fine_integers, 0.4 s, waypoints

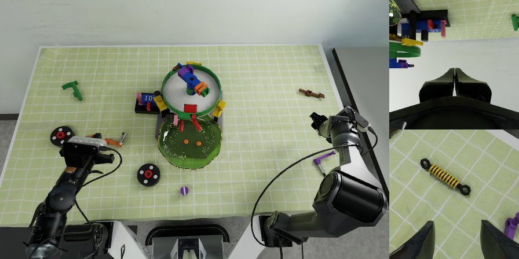R 320 -507 114, 33 -36 -87, -79 -62 -4, 41. L 266 260 218, 89 -15 -42, 17 99 0, 0. Camera -3 1 868, 41 -4 -91, -4 -100 3
31992,-50733,11362,25828,-12725,6957,4131,26623,25984,21810,1680,19987,-1078,0

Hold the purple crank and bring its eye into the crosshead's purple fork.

26449,-54965,9343,23535,-15560,6642,4106,26629,25981,21814,1679,19987,-1083,0
